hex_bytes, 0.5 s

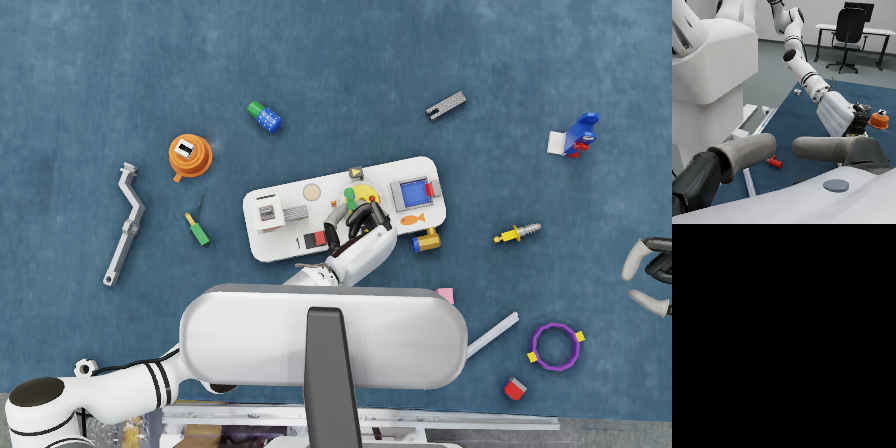R 347 831 55, -96 10 -25, -26 -6 96, 12, tips 0 97 118, -16 110 148, -14 79 81, -30 80 71, -46 83 61. L 23 1024 186, -16 65 74, 98 4 18, 11, tips -2 94 117, 21 109 144, 18 80 82, 34 81 71, 54 79 71. Camera 1120, 0 99 15, 100 0 0

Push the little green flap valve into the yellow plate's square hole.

7FC7FD801800800800D398008008008008008008008008008008008008008008007A982D86F824719796FFF800800800800800800800800800800800800800800800
